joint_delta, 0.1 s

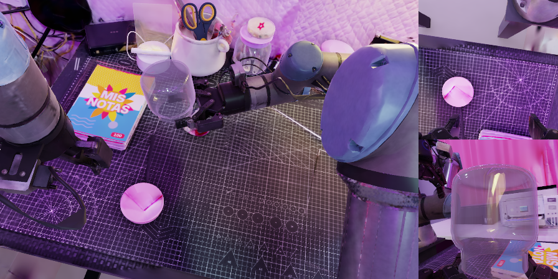R joints 102 -44 83 -59 -16 27, 487 145 115, -45 89 -11, 89 43 -12, 77. L joints 28 -136 137 -95 -81 -68, 252 255 216, 17 2 -98, -12 99 0, 87. Camera 5 16 729, 57 4 -82, 20 -98 9

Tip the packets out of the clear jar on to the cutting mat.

R494484512521489284466 L500500500500500500501
